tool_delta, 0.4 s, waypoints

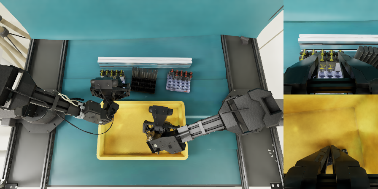R 116 789 104, 31 82 49, 95 -25 -19, 1. L -115 677 288, 3 35 94, 100 -4 -2, 32. Camera 806, 1 96 29, 100 -1 0

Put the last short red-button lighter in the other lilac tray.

R494499492501499500499 L526457452499500502501
